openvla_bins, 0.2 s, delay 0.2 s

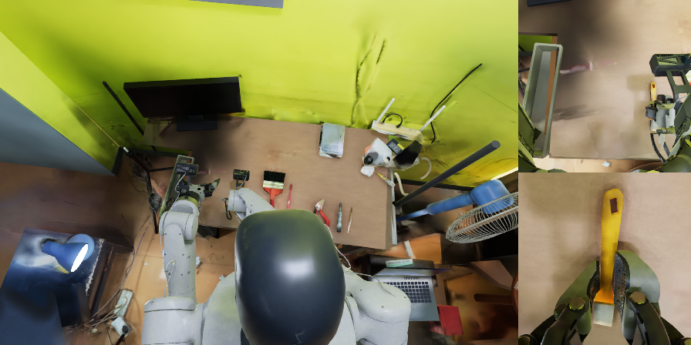R -74 114 1392, -6 3 100, 99 9 5, 11. L -209 18 1139, 11 -57 81, 99 10 -7, 121. Camera 1359, -1 -34 -94

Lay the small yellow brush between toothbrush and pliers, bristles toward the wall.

129 126 122 128 128 128 0 128 128 128 128 128 128 255
